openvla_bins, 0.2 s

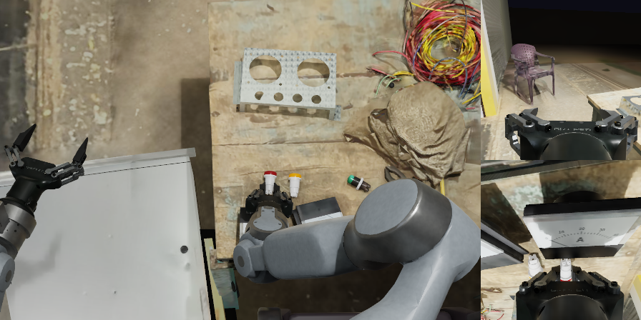R 62 55 1268, 6 -35 93, -100 -8 3, 17. L -330 -54 1103, 27 -78 57, 96 25 -11, 102. Camera 1227, 0 -34 -94

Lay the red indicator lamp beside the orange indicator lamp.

128 128 129 128 128 128 0 128 128 128 128 128 128 255
